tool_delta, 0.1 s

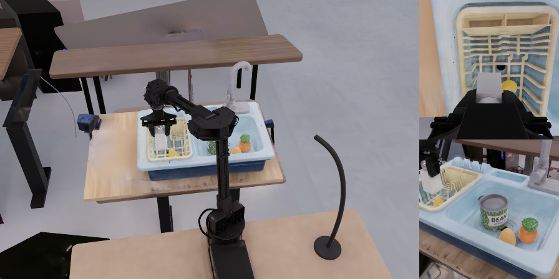R -142 825 955, 1 100 2, 99 -1 11, 29. Camera 927, 0 67 74, 100 0 0

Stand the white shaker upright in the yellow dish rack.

R498499499501498499471
